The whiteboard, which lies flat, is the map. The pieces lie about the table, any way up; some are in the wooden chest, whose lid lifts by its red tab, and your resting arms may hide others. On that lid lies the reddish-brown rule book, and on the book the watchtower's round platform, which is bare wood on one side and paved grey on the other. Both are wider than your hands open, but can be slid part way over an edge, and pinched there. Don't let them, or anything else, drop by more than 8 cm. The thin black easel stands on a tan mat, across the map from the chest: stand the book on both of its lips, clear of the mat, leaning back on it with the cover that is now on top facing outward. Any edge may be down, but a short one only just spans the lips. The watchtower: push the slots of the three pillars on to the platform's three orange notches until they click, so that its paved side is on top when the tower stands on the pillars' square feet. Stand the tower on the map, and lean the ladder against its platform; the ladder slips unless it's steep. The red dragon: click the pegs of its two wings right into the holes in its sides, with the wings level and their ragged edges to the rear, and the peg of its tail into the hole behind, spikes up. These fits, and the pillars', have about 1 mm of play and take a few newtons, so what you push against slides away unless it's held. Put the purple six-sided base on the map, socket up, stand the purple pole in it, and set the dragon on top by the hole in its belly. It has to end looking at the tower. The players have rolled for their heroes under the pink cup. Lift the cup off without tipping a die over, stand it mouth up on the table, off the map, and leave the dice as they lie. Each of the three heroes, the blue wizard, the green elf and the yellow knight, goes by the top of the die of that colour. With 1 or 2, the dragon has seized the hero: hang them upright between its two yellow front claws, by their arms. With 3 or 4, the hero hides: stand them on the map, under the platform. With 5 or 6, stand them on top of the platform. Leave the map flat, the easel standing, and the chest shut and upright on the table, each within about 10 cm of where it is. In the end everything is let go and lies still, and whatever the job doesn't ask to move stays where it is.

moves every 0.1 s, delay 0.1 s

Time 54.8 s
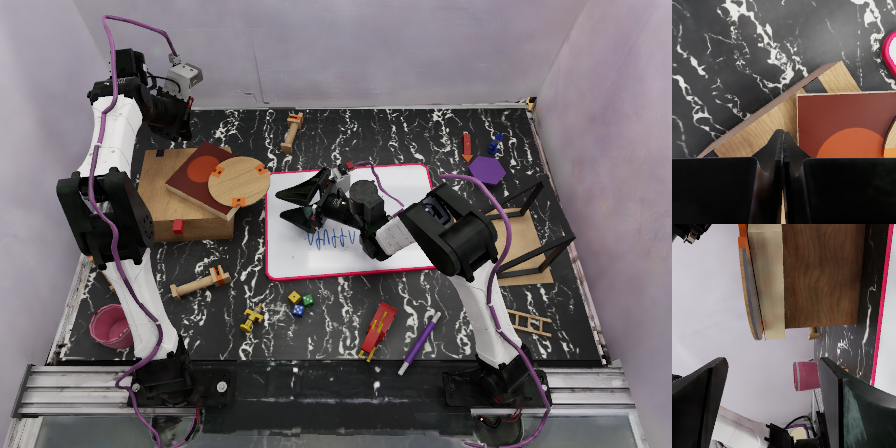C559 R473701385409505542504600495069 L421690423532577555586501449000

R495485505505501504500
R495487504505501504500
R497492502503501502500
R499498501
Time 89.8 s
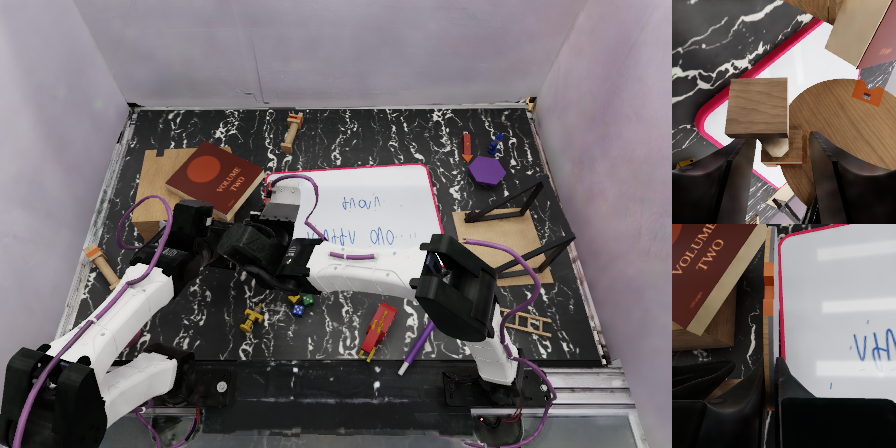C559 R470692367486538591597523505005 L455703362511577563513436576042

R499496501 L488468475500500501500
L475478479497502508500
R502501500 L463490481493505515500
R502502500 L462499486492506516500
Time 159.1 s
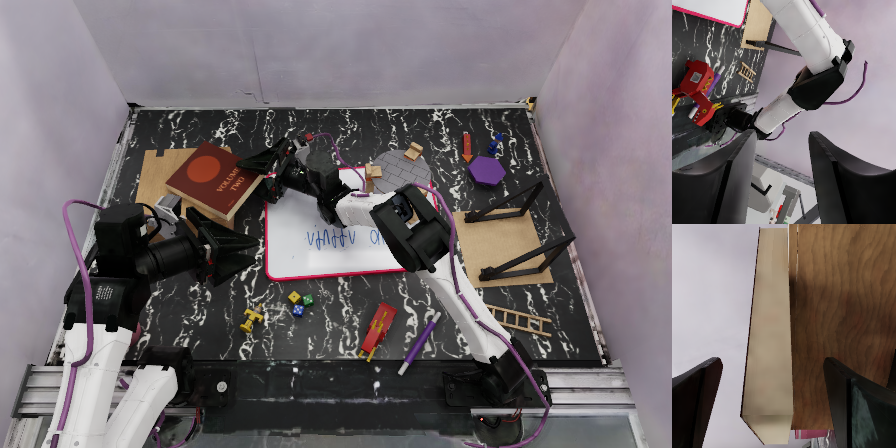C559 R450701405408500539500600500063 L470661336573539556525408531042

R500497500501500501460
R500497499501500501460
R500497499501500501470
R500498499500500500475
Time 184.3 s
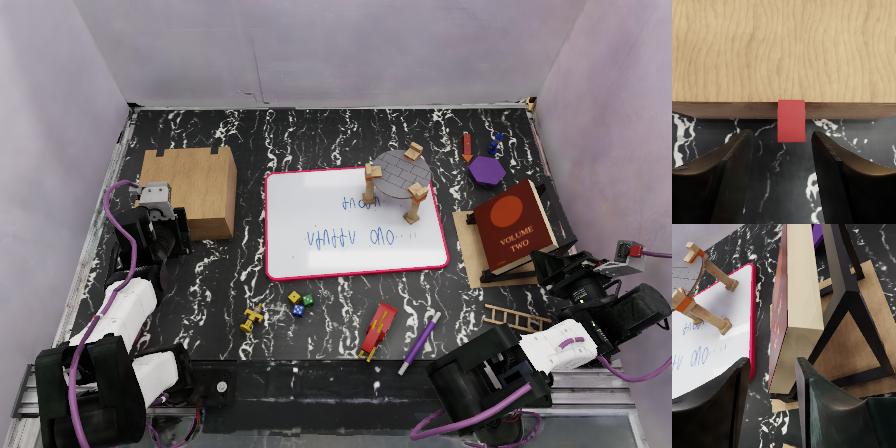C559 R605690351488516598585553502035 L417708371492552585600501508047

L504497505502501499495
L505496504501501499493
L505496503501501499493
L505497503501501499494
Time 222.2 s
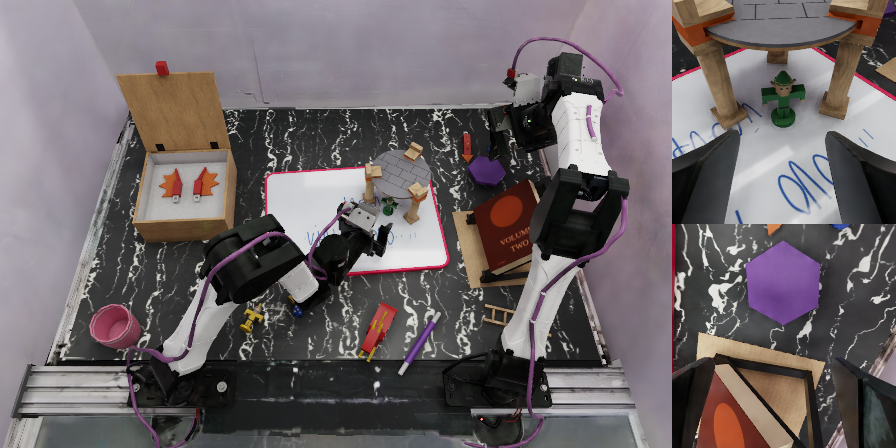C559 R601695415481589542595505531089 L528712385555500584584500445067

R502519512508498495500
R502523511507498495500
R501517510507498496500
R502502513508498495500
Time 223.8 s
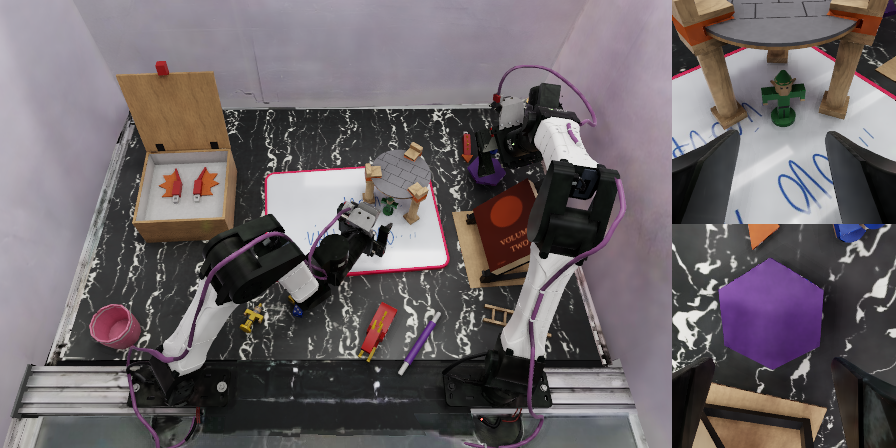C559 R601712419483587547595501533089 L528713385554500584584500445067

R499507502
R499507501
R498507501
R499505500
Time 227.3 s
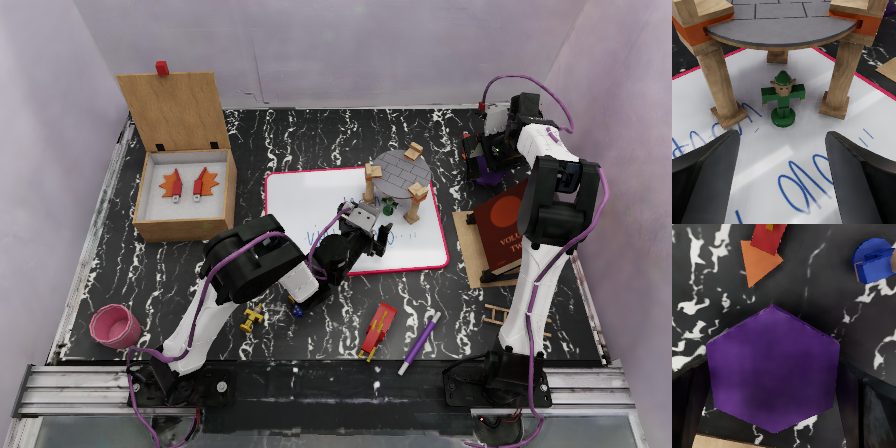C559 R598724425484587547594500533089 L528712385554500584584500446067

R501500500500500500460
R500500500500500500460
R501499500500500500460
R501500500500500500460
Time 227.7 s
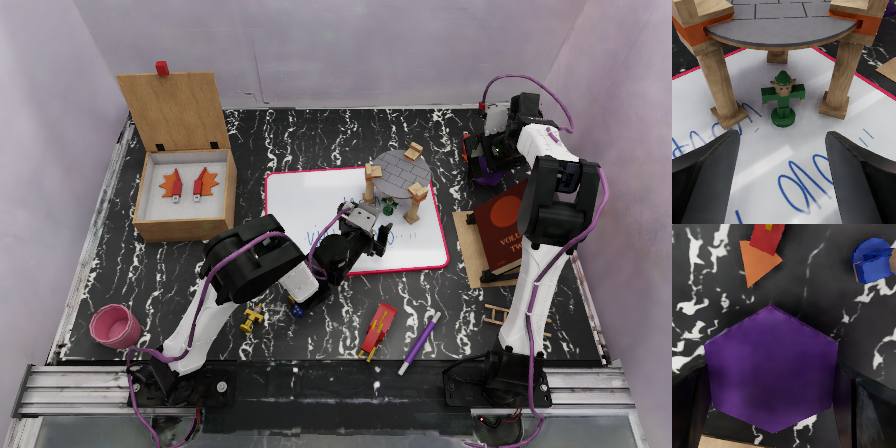C559 R598724425484587547594499533082 L528712385554500584584500446067

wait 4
R500488500
R500477499
R500466499
R500457502
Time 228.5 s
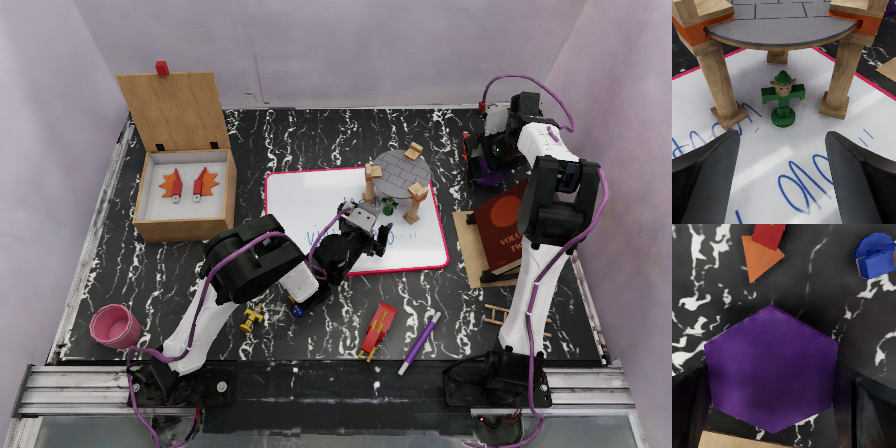C559 R598723424484588545594501533082 L528712385554500584584500446067

R500461503
R500470502503500500490
R500479500
R500481500
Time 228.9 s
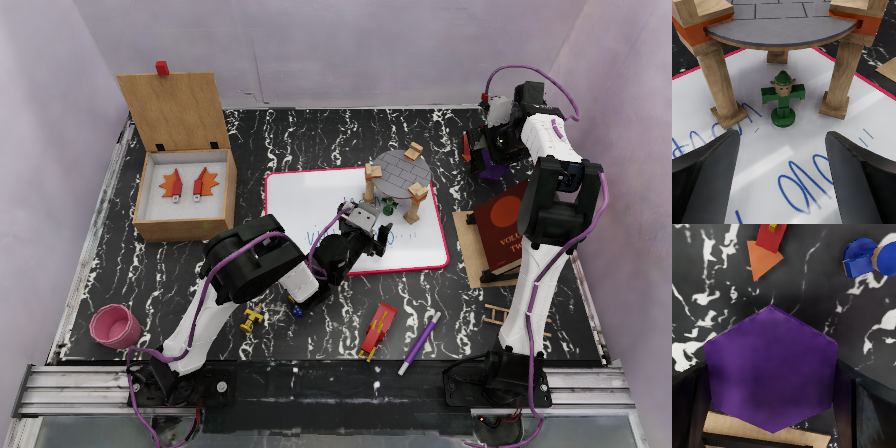C559 R598718424484588544594501533082 L528712385554500584584500446067

R500480503504500500490
R500479505505499499490
R500479506505499499490
R499480506505499499490
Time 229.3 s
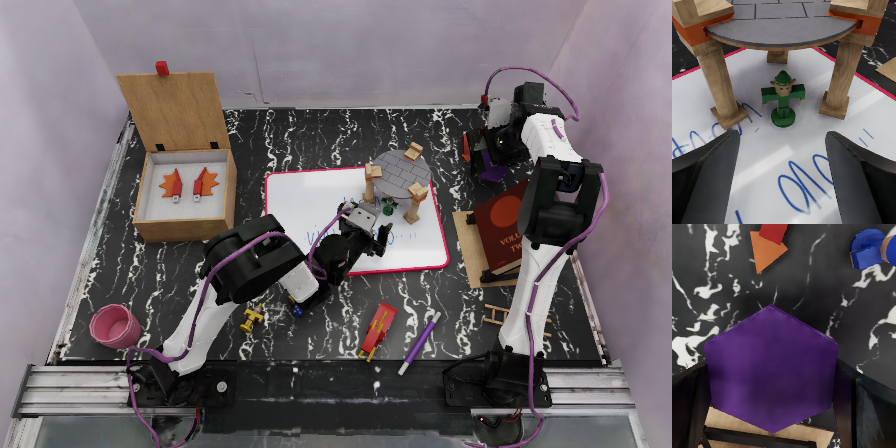C559 R597718423484589543594502533082 L528712385554500584584500446067

R500482505505500500490
R500485503504500500490
R500489502503500500490
R499495501
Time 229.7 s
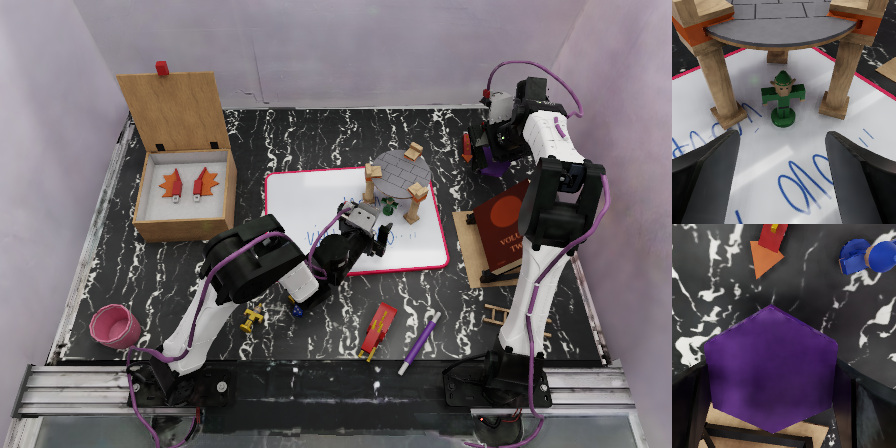C559 R598714424484588545594500533082 L528712385554500584584500446067

hold
R499505500
R499506500
R499506500
R500506500
R499506500
R499505500
R499505499
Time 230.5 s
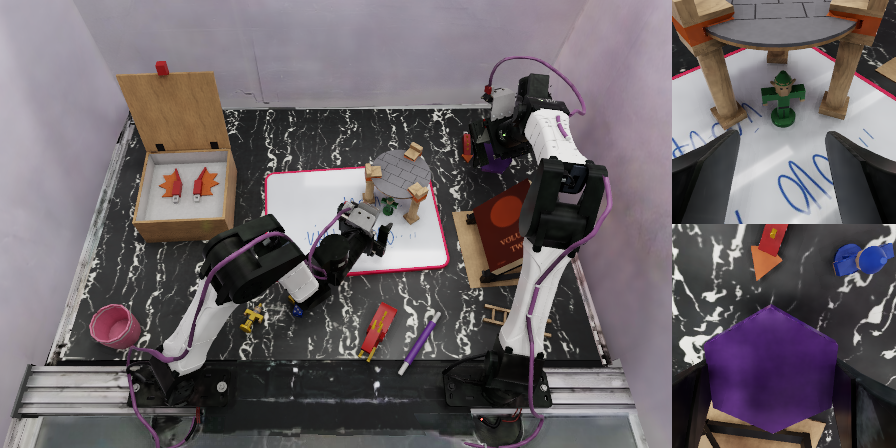C559 R598712425484587547594499533082 L528712385554500584584500446067

R500506499
R499506498
R499506498
R499506498
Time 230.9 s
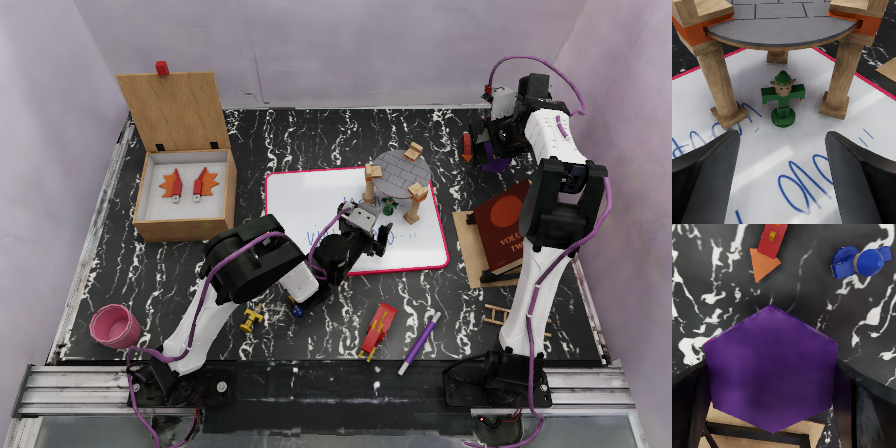C559 R598712425484587548594499533082 L528712385554500584584500446067

R499505498
R499504498
R500504498
R485491485498499507490 L489485488499505496500
R469477473497497514490 L479470475498510491500
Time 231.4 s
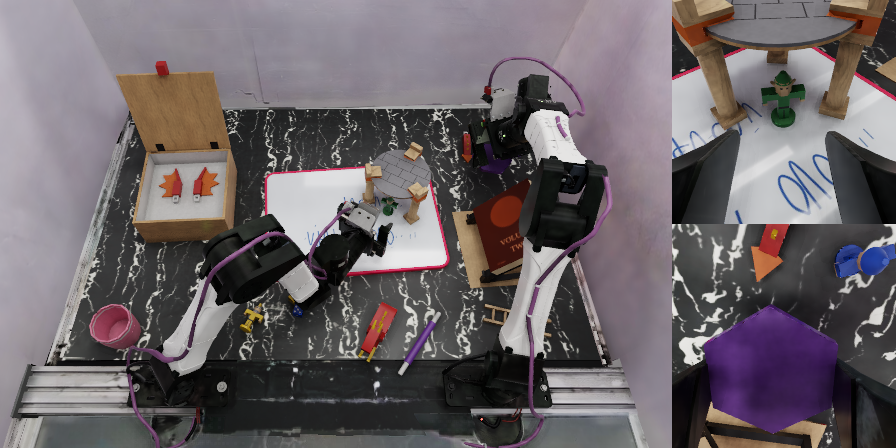C559 R597712425484587547594500533082 L528713385555500584584500445067

R454462462496496521490 L469456463497515486500
R448442458498496524490 L468438461499517480500
R458443471501497519490 L480446474501514481500
R454444468501497520490 L482452470500515482500
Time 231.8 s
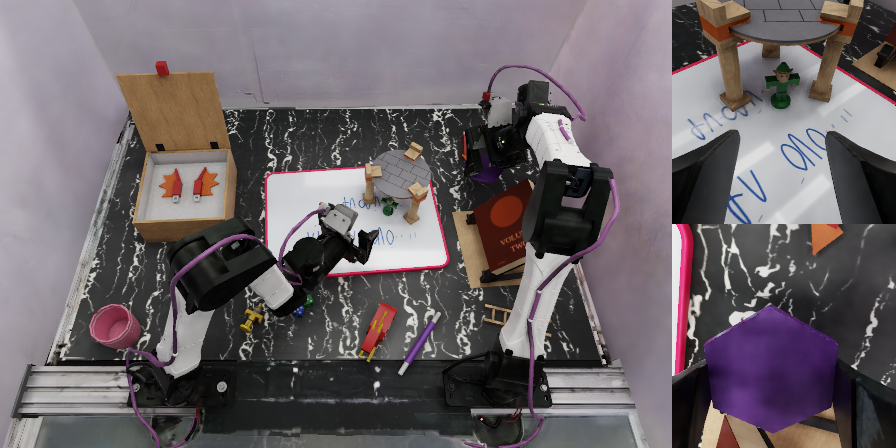C559 R588708416469585542592516535082 L519703376562499578578491438067

R450452463498496522490 L480459465498517483500
R450462457494496524490 L475463461497517485490
R450463457494496524490 L476455464499516483490
R453462462495496523490 L481456467499515484493
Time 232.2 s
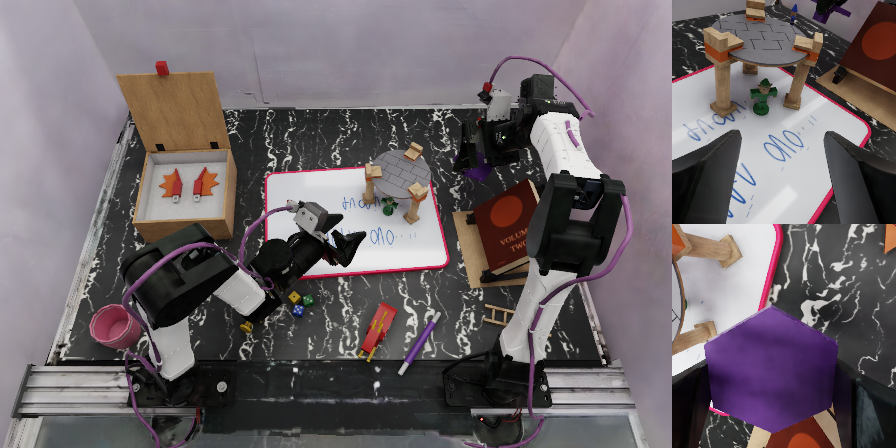C559 R576695406452578541587533537082 L511690368571488570567478429058

R463468470496497518490 L487473472498513489500
R464468471496497518490 L486478473497513491491
R462469469496496519490 L484480472497513492491
R459468464495496520490 L480480469496513491493
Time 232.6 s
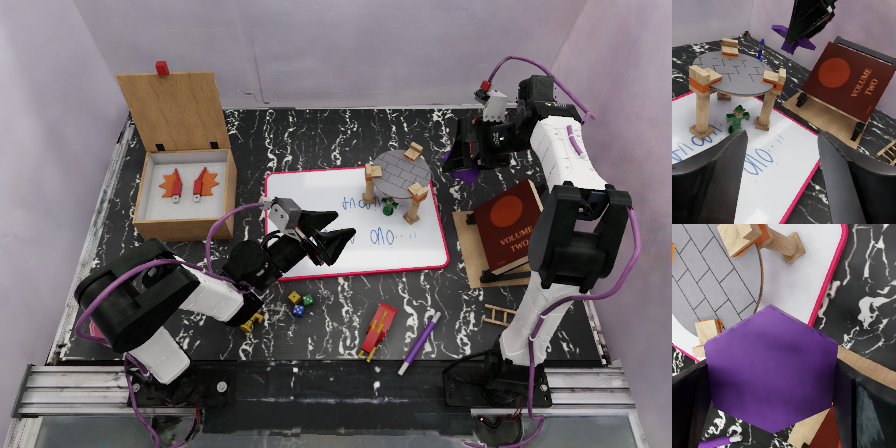C559 R568689400443572539581544538082 L507680362575480563557472423053

R464471470496496518490 L484485474496511493500
R463467471497496518490 L485486474495512493500
R462467471498496520490 L484490474494513495500
R460467467497496521490 L480489471493513494500
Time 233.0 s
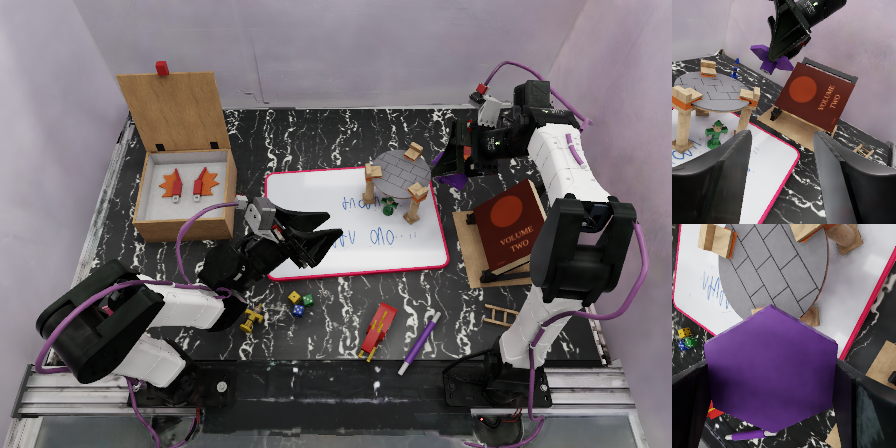C559 R560683393433565536574555538082 L502670356578471556547467418049

R465470473497496519490 L485491474494512495500
R464467474498496519490 L487493474493512495500
R463466474498496520490 L488496475492513496500
R460467469497495522490 L484494474491513495500
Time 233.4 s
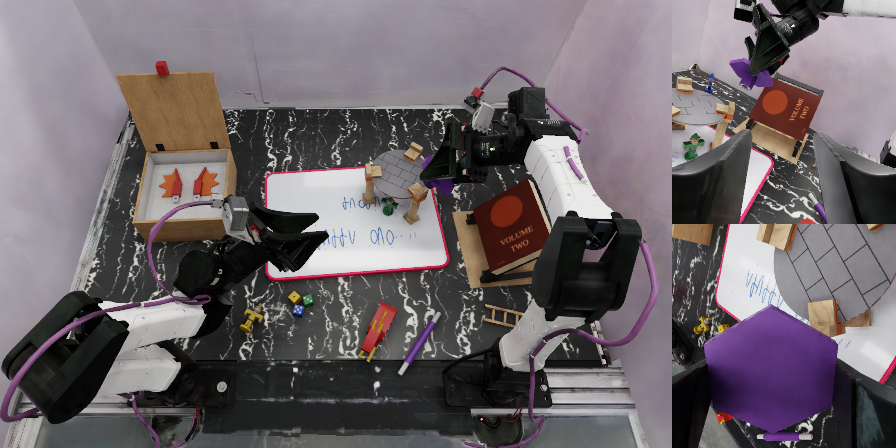C559 R551677386425557534566565538082 L497661349579463549536464414049

R466469473497495519490 L487496477493511496500
R466467475498495520490 L498500485493509498500
R465467475498495521490 L510507495491508501500
R462468470497495522490 L515507501491506502500
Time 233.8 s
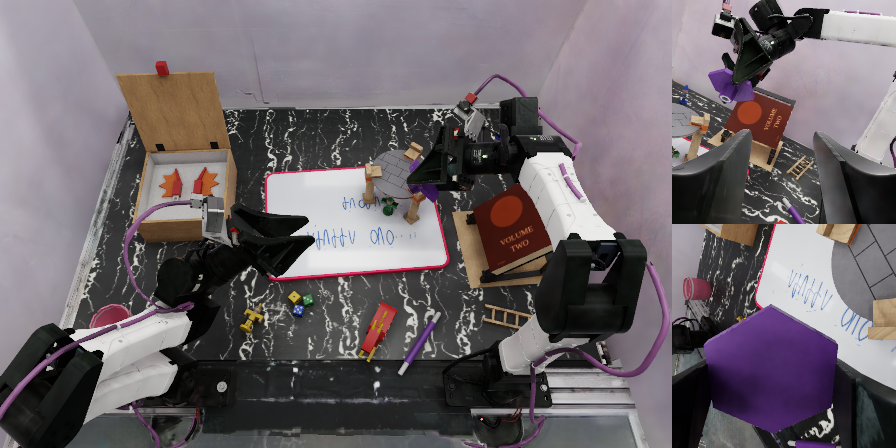C559 R542672379417546532556574537082 L492654343580457542526462411049

R467470474498495519490 L514504503493504502500
R467466475499494520490 L510502501495503502500
R467466476499495521490 L505503500497502501500
R464468472498494522490 L503504500497501501500
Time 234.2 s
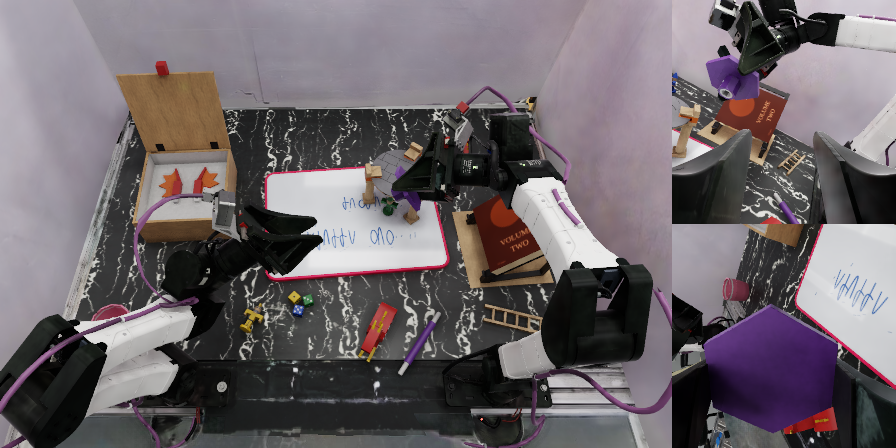C559 R533667371411534529543583536082 L496655344582461541524458413049

R471471477499494518490 L503503500
R471467478500495518490 L503503500
R470466479501496519490 L502503500
R468469476500496519490 L502503500
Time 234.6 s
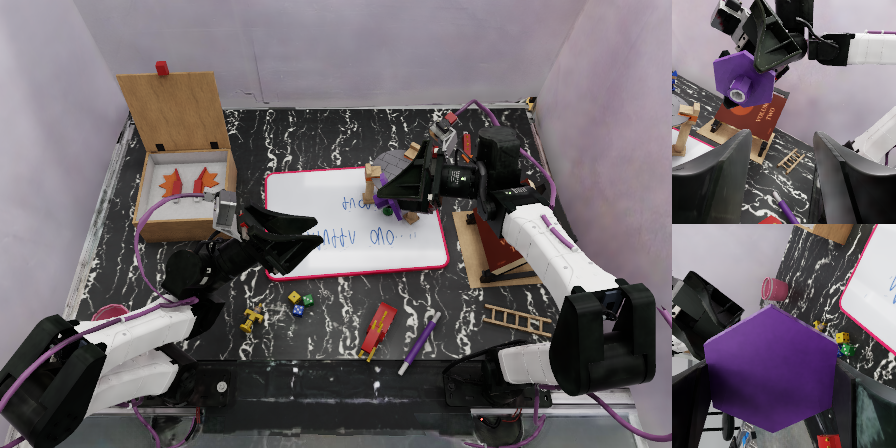C559 R524662363405520525528590534082 L496656344582461541524457413049

R472472480500497516490 L502502501
R478471488502500515490
R483473494503502513490
R484476495502503512490
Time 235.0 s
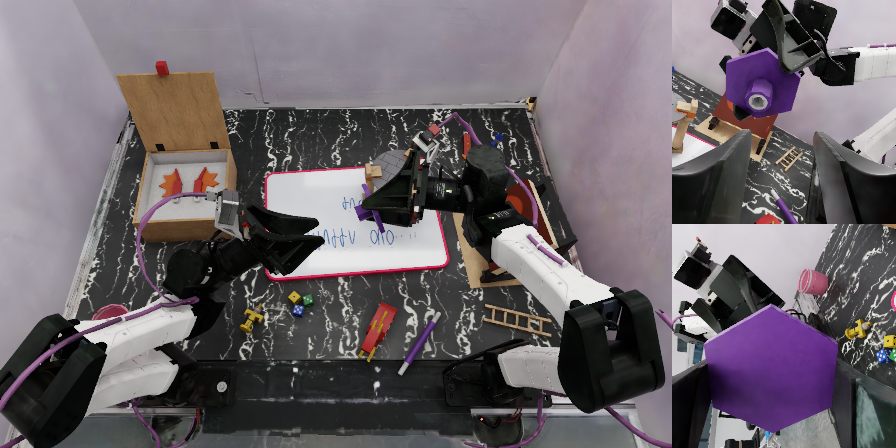C559 R516658355402508518513594533082 L497656344583462541523456413049

R485478496502503511490
R487480498502504510490
R490482501502505509490
R492483503502506508490
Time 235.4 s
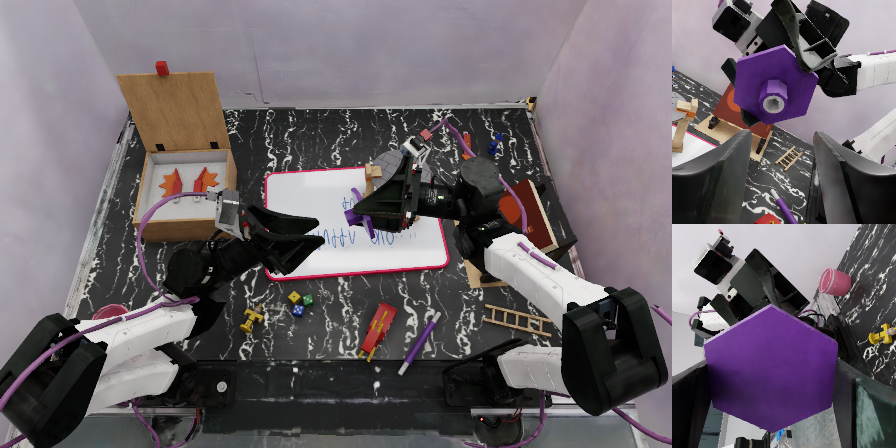C559 R511656350401500515505595532082 L497656344583462541523456413049

R492484503502506508490
R492485503502506507490
R492485503502506507490
R495485505502506506490
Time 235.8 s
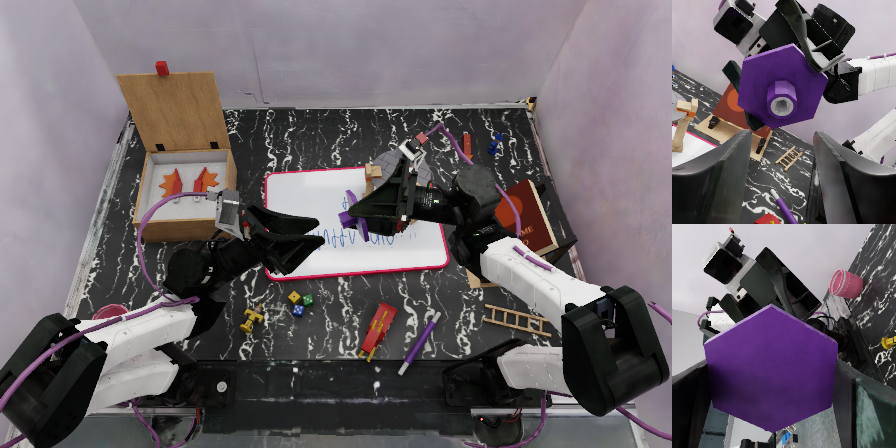C559 R509654348401497514501595531082 L497656344583462541523456413049

R497486508503506506490
R499488509503506505490
R499489509503506504490
R499491509502506503490
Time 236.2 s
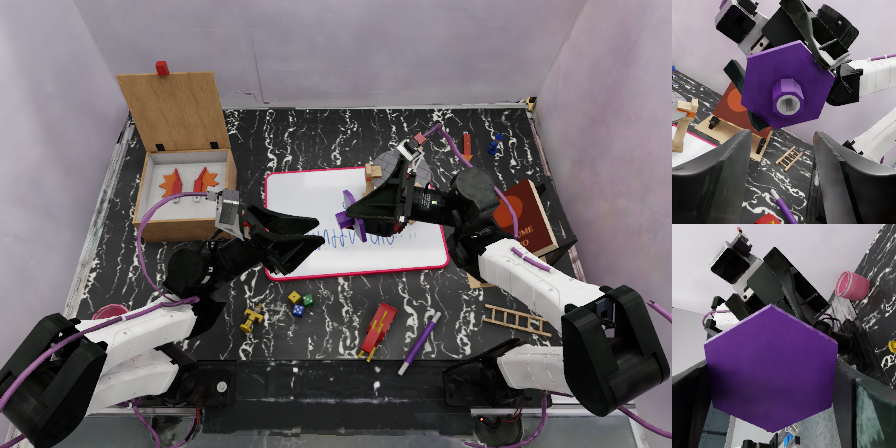C559 R508653348401494514499595532082 L497656344583462541523456413049

R499492510501506503490
R499492509501506503490
R499493507501504503490
R499495504501503502490
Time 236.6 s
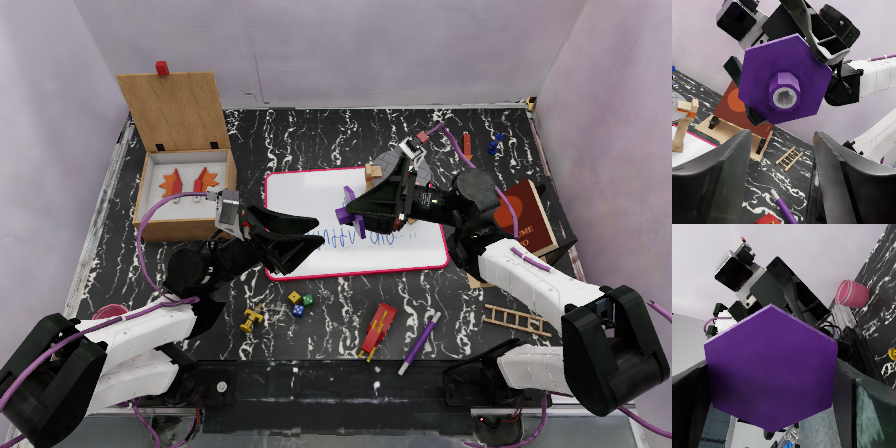C559 R508652349402493518499595533082 L497656344583462542523456413049

R500498502
hold
hold
hold
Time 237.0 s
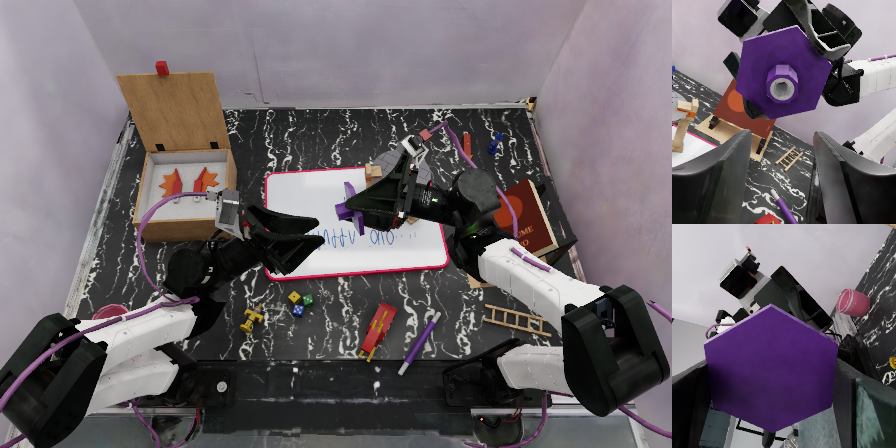C559 R508651350402491520498594534082 L497656344583462542523456413049

hold
L507496504
L515492508
L514492507
L514493508
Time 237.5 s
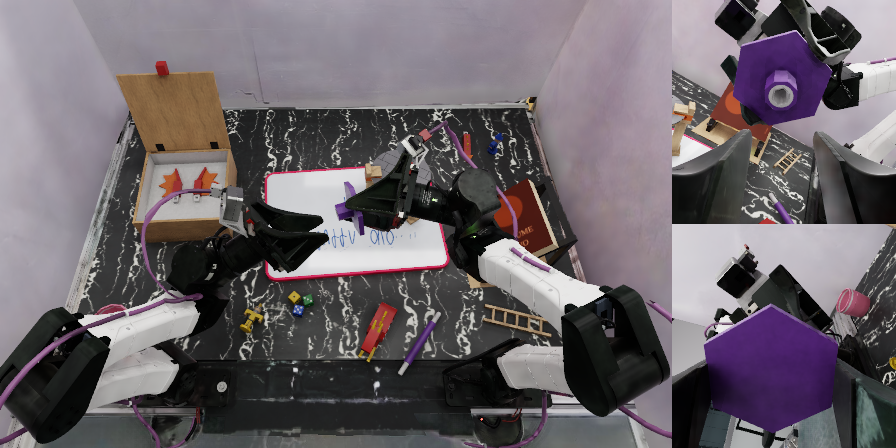C559 R508651350402491520498594534082 L499655345583462541522455413049

L511496509501499501500
L512496510
L512498509
L510498506
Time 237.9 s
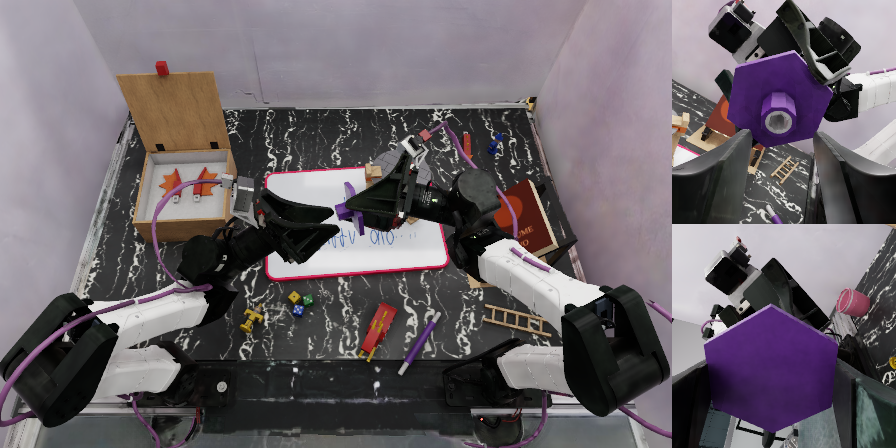C559 R508651350402491520498594533082 L503652347583461540521455413049

L509498505
L508500506
L508501507
L508501506
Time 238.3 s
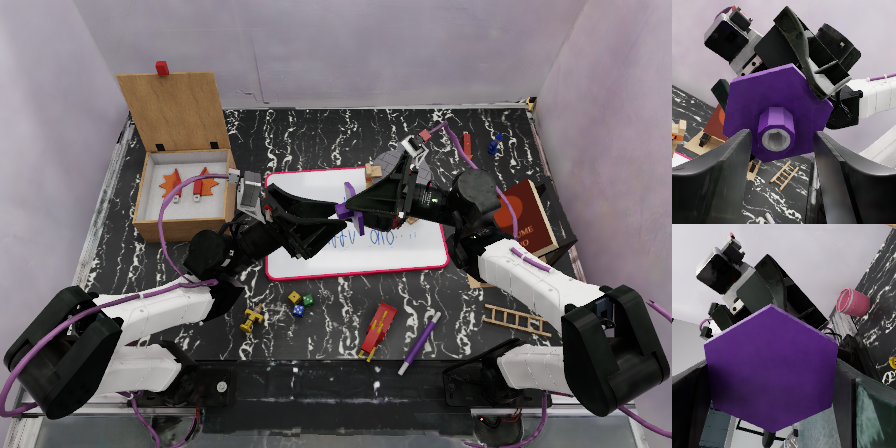C559 R508651350402491520498594533082 L506651349583460540521455413049

L507501505
L504502504
L502503503
L501504502
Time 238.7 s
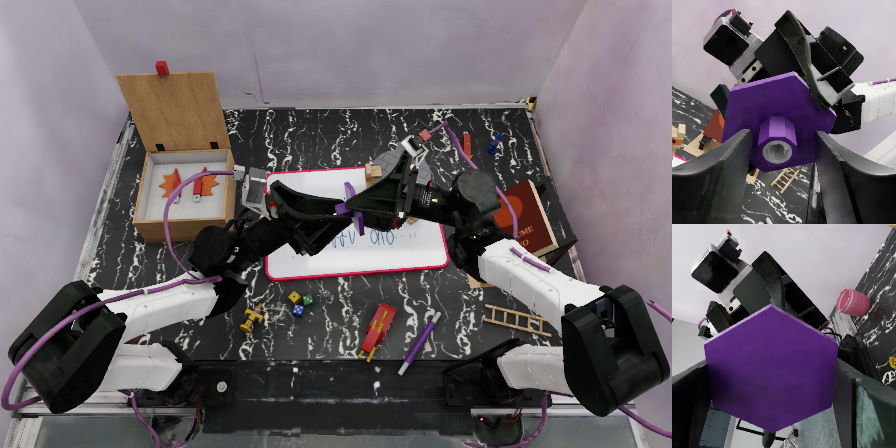C559 R508651350402491520498594533082 L508650349583461540521455413049

L501503502
L501503502
L501503501
hold
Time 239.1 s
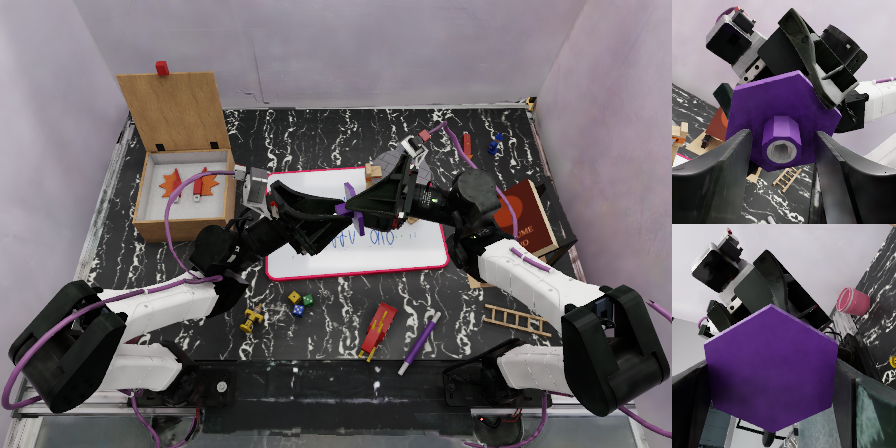C559 R508651350402491519498594533082 L508650350583461541522456413049

hold
hold
L500500500500500500460
L500499500500500500460
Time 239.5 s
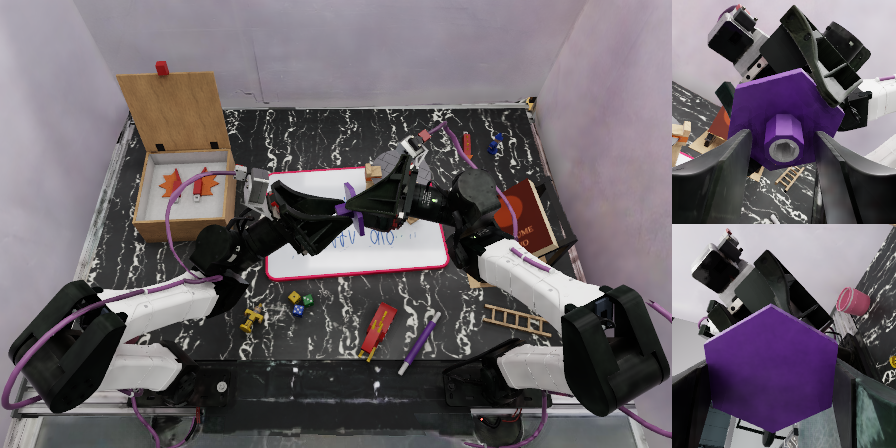C559 R508651350402491519498594533082 L508651350583462541523456413038

L500499500500500500462
L500500500500500500474
L500500500500500500474
L500500500500500500474
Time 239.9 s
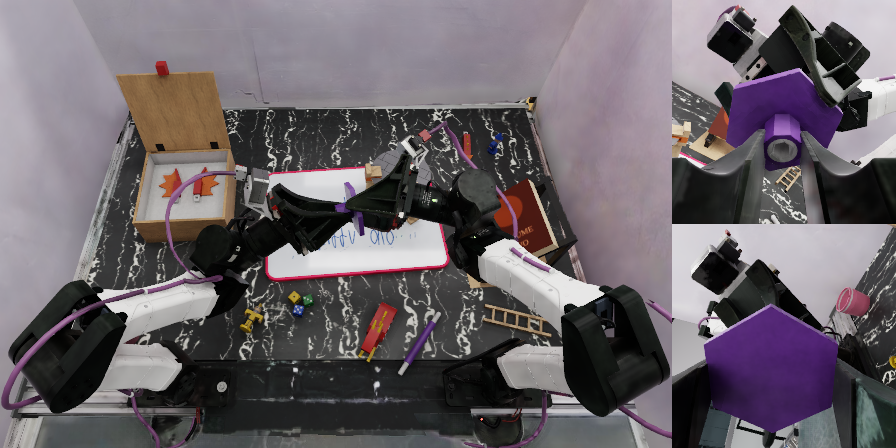C559 R508651350402491520498594533082 L508651350583462541523457413026

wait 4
R500500500500500500514
R500500500500500500510
R500500500500500500509
L499497499
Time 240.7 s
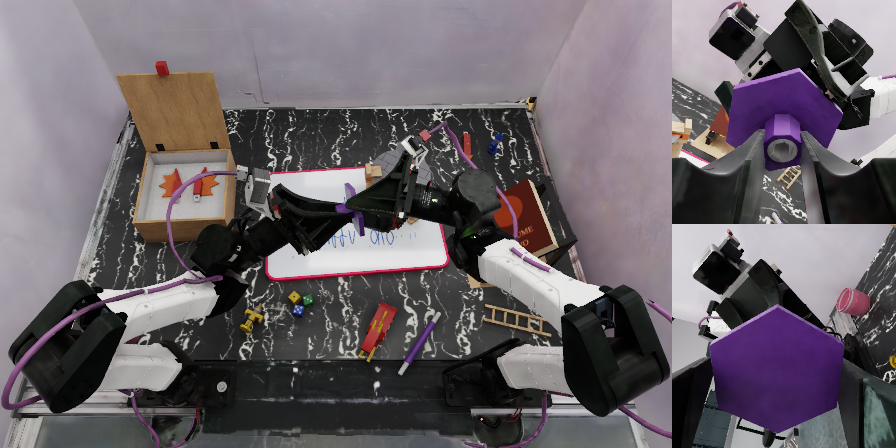C559 R508651350402491519498594533090 L508652350583463541523456413026

L499496499
L499496499
L499496499
R509501498 L499496499
R517502497 L499497499
R522503494 L499496499
R518502494 L499496499
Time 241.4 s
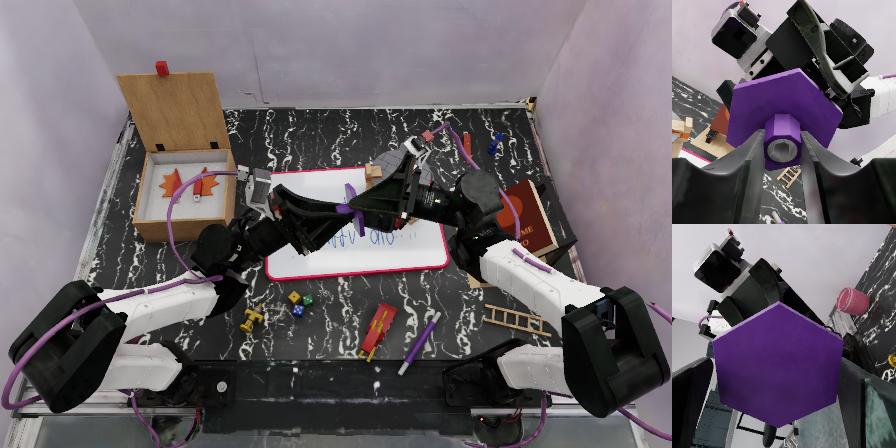C559 R510651350402491520498594533091 L508652350584464541523456413026

R515501493 L499495499
R512502493 L498495499
R513502494 L498496500
R512503493 L498496500
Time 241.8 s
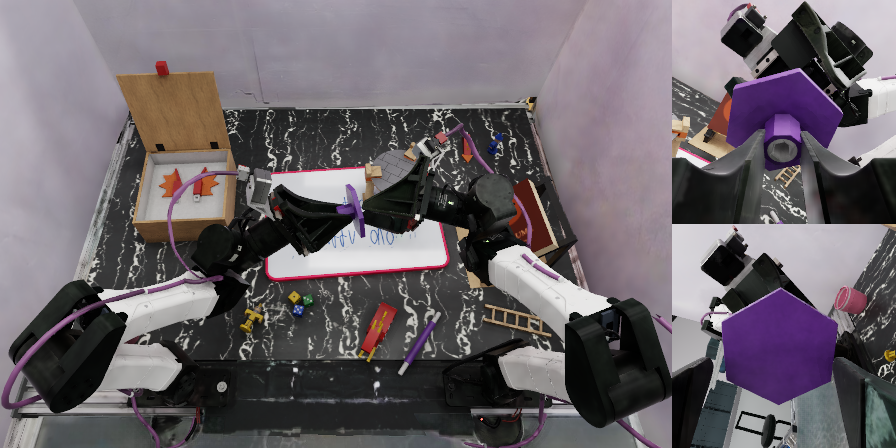C559 R515651349403490520497594535091 L508652350584464541523456413026

R511506494498498498500 L499496499
R510510496496499498500 L499496499
R510511497495499497500 L499496499
R508512498494499498500 L499496499
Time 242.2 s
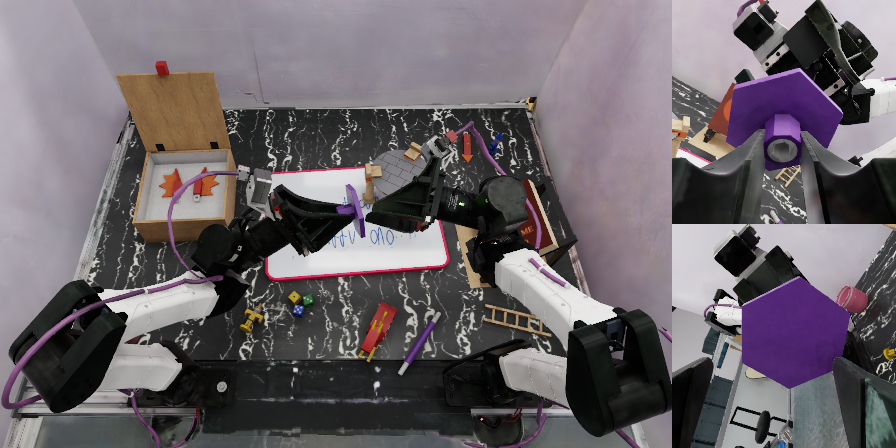C559 R518649348403488519497592538091 L508652350584464541523456413026

R505511498494499498500 L499496499
R502511499494499498500 L499496499
R501511499494499498500 L499496500
R501510500494500498500 L499496500
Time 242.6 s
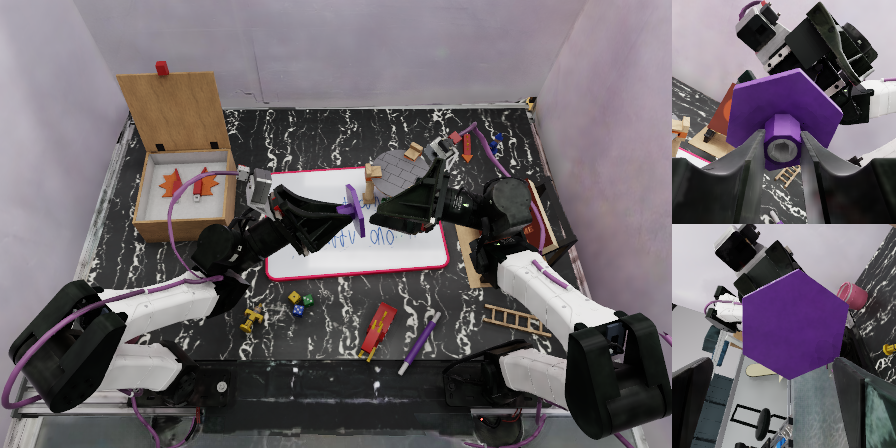C559 R520649347402489518497592538091 L508652350584464541523456413026

R501510501494500498500 L499497500
R501510501495500498500 L499498500
R501508501495500499500
R500506501496500499500
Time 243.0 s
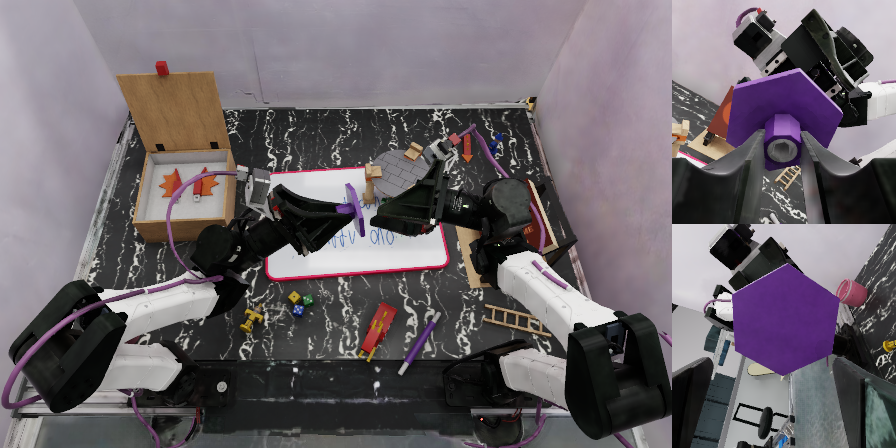C559 R520651347402490518497593536091 L508651350584462540522456413026

R500503501
hold
hold
hold
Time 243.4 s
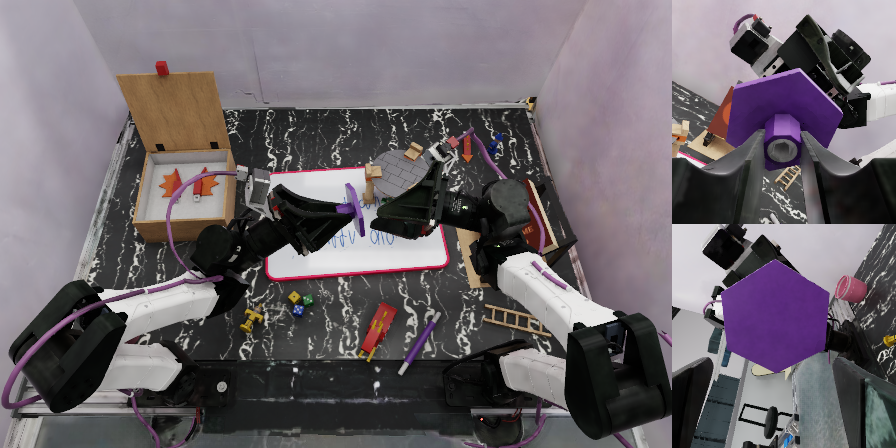C559 R520652347402491518498594533091 L508651350584462540522457413026

hold
hold
R504508496497503494500 L497510510497500507490
R508517492493506488500 L493519521495500515490
R511525488490508483500 L491528530492500522490
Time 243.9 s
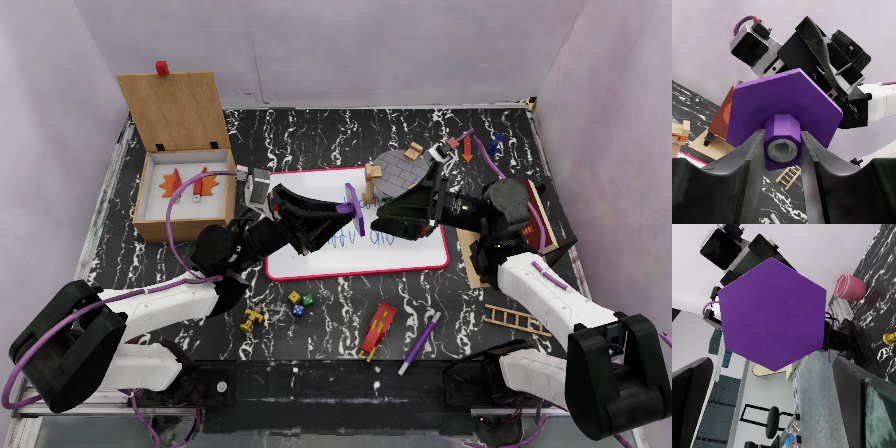C559 R521654346402496520502596529091 L507653352584465542525456414026

R513530487489509480500 L491532533491501526490
R513535491486510477500 L493535529490503528490
R514537493485511476500 L494540525489505529490
R515538491485511475500 L493544525488505530490
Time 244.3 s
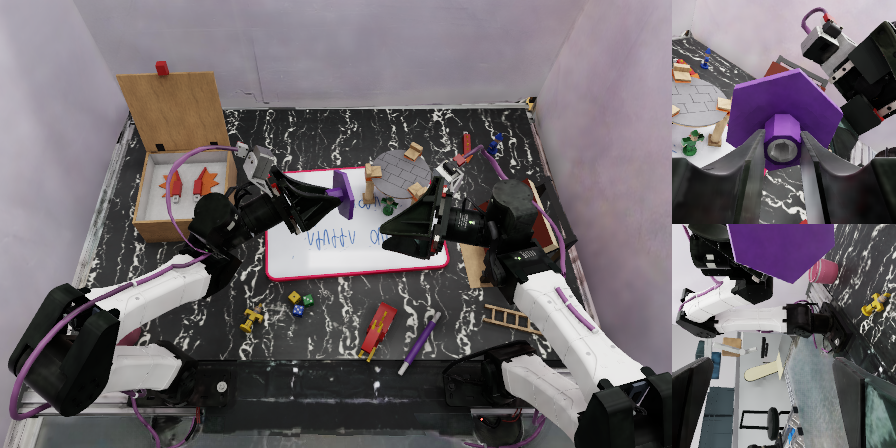C559 R524659342404512525517596520091 L503658363586484548537457418026

R516538488486510475500 L493547526487505531490
R516537486486510475500 L492551526486505531490
R517535486487509475500 L490552524485505531490
R516533484487509475488 L488550522485505530490
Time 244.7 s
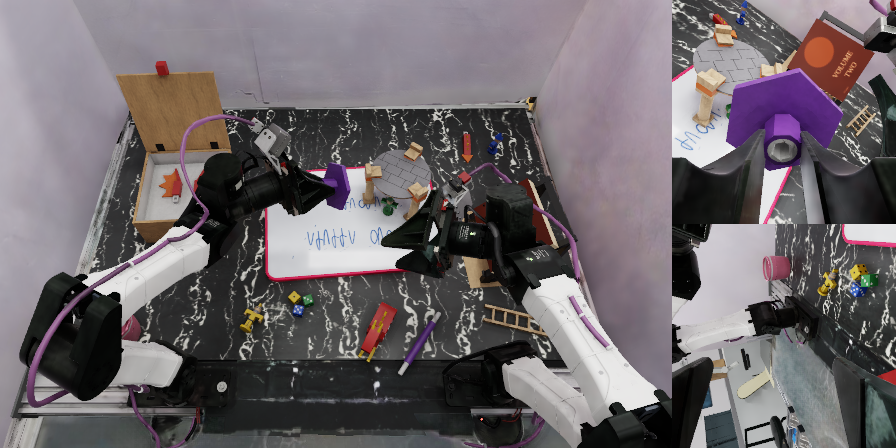C559 R528670339413537532540592501091 L501666374586510550549462422026

R517531484488508476488 L487548520485506529490
R517530484488508476480 L486546519486505529490
R518529485489508476488 L484545520486504529490
R518528486489509476480 L483545519485504529490
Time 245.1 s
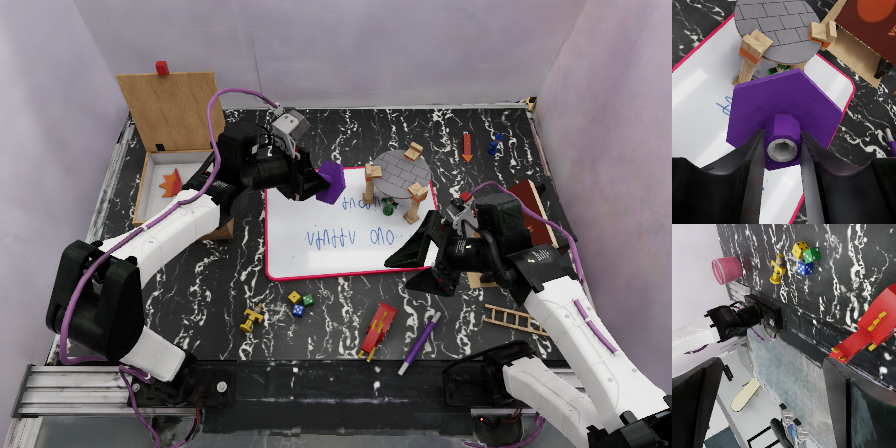C559 R532680334426560530558580485073 L498677384580537547559469425026

R518527486489509476488 L482544518485503528490
R519526487488510476481 L480544517484503528490
R519526488488511476488 L479543515484503528490
R519525489488511477490 L479542514483502528490
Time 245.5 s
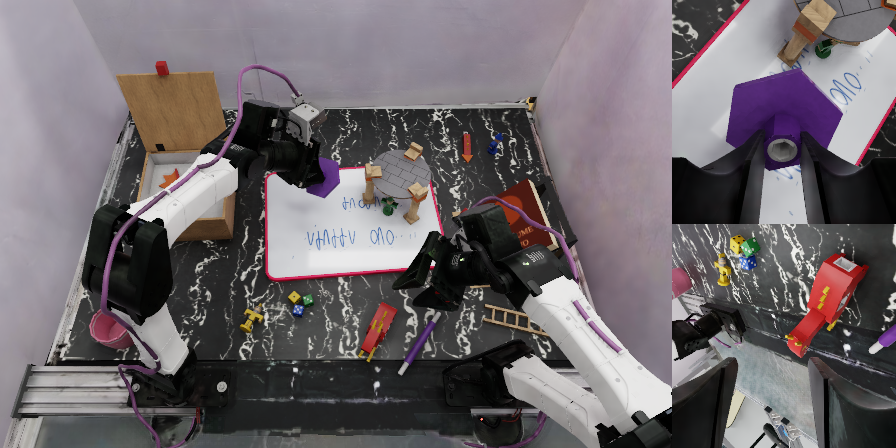C559 R536689328442578526573563473050 L495687395567560544566480428026

R519526489488511477500 L478541513483502528490
R519526489487512477500 L477541511483502528490
R519526488488512476500 L476540509482502528490
R519526487488512476500 L476541506481501528490
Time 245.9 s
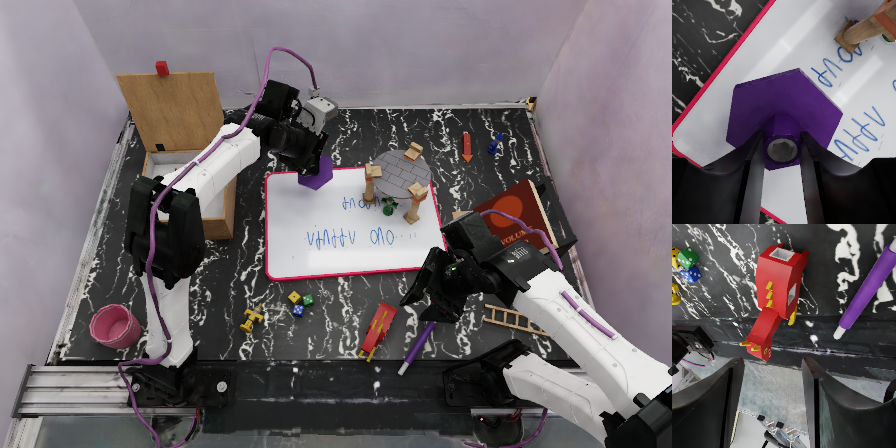C559 R541699323464592516582539458045 L490698409546579540572494430026

R519525488489511477500 L477539502480501527490
R516518492492509482500 L480531491482502521490
R516517492492509483500 L482531480483502516490
R516517491493508483500 L484529471484503511490
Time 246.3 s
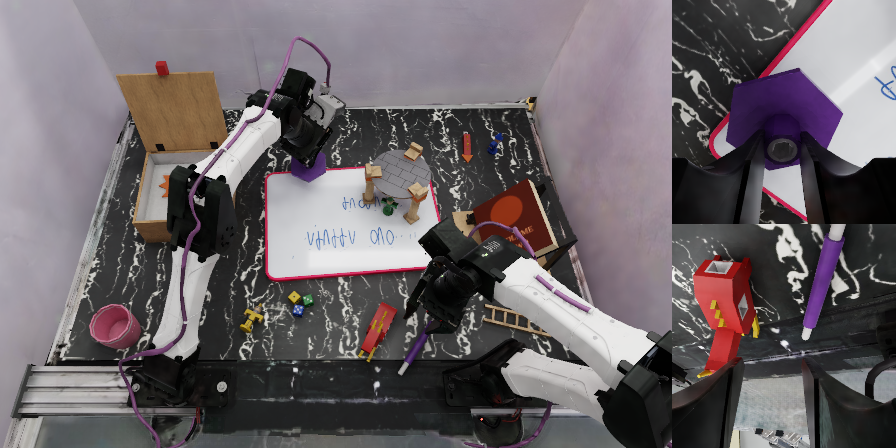C559 R544705320481598508583521449045 L487706418530588537573504432026

R515518490492507483500 L489525473486503507490
R514518491494505486500 L494521477488503505490
R513517493496504490500 L495520477488503504490
R511516494497503492500 L496519476488503503490
